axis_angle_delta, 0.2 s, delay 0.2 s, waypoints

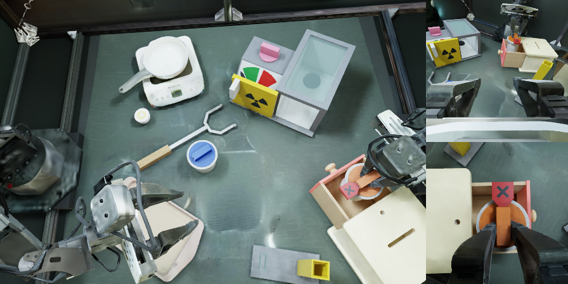R -80 -245 146, -25 46 -85, 87 49 0, 15. L -138 87 218, 35 -84 -42, -89 -43 13, 48. Camera -222 9 732, 36 5 -93, -3 -100 -7

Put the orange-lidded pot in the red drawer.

right position: -0.1 -0.1 -3.5; rotation: 0.93 -0.11 -0.36 1.0; gripper: 0.0
left position: 0.0 0.0 0.0; rotation: 0.11 0.81 0.58 0.6; gripper: 4.8
